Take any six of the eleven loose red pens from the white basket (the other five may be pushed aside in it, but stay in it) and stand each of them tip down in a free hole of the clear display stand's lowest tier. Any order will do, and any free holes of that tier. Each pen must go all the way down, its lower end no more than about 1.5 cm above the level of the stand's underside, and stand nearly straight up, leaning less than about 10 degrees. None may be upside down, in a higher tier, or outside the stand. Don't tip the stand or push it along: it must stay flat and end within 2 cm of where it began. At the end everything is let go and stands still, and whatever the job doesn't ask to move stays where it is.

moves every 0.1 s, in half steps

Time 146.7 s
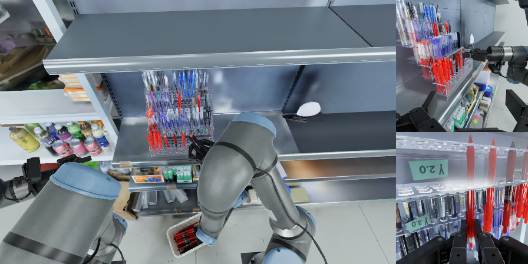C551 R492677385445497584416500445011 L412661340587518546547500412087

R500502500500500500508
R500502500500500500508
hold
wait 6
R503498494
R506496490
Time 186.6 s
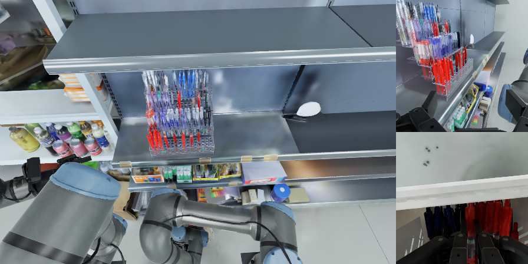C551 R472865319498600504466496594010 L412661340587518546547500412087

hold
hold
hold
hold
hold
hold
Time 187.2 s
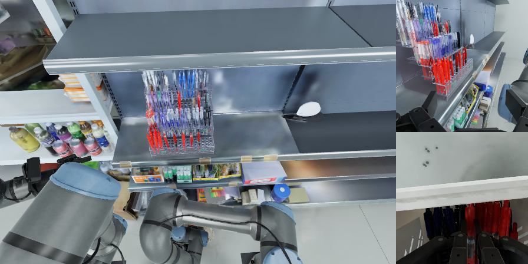C551 R472865319498600504466496594010 L412661340587518546547500412087

hold
hold
R503490501
R504482502
R509484508502500499490
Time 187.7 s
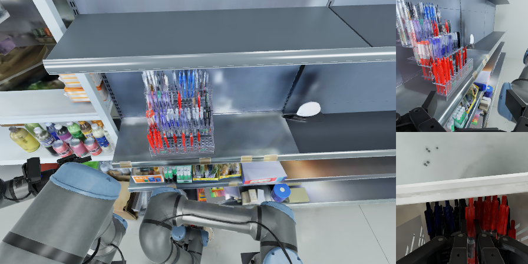C551 R472863319498600504466496594010 L412661340587518546547500412087

R513494511503502498490
R516500512504502500490
R514500508504502500490
R514500508504502500490
R514502508
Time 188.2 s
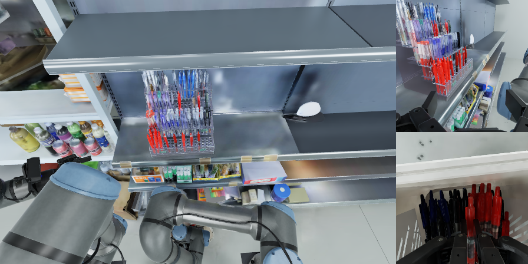C551 R474863322498600507467493594010 L412661340587518546547500412087

R516502507503504498490
R515502505
R513502506
R509502504502500499490
R512502505
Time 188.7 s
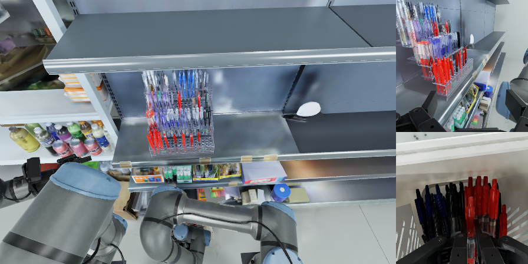C551 R476863324499600509469491595010 L412661340587518546547500412087

R509502504503502501490
R510502501
R511504503
R511502503502502499490
R511502503
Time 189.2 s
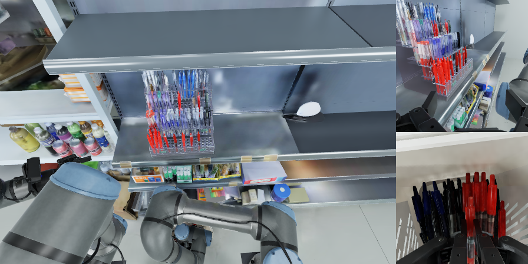C551 R477863325498599510470490595010 L412661340587518546547500412087

R508502502
R507502500502500499490
R508502502
R508502502
R510502501
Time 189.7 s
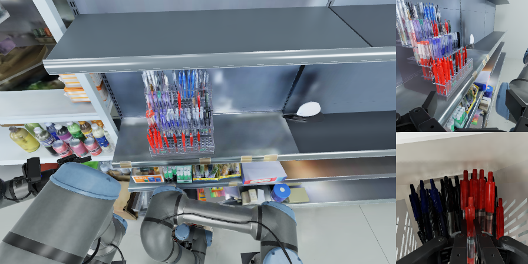C551 R478863325498599512470489595010 L412661340587518546547500412087

R509504499
R507506500
R503508498
R503506498
R505504497
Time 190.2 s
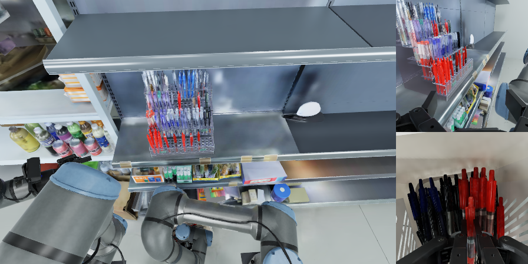C551 R478863326498599512470489595010 L412661340587518546547500412087

R505504497
R503504498502500499514
R503502498502500499506
R502502499502500499506
hold
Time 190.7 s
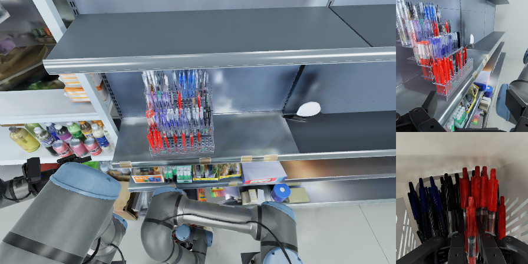C551 R479864326499599512470488595016 L412661340587518546547500412087

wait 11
R501500502
R502502503501498502500
R502504503
R502504503502498503500
R499502503
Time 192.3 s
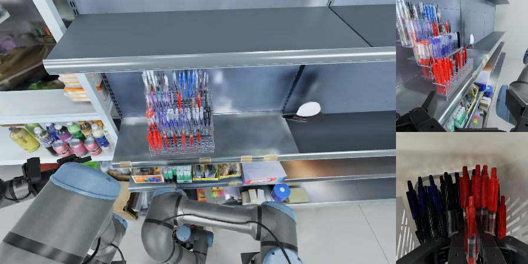C551 R479864326498599513469487594015 L412661340587518546547500412087

R499504503
R501504502
R501504502
R501504502
R499506503
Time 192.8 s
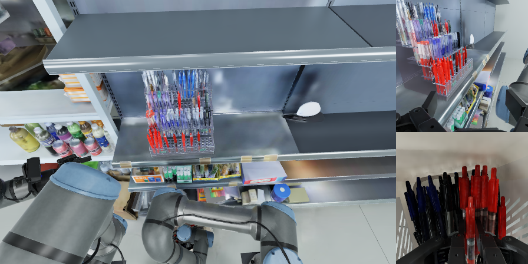C551 R479865326497599513469486594015 L412661340587518546547500412087

R501504502
hold
R500500500
R500500500
hold
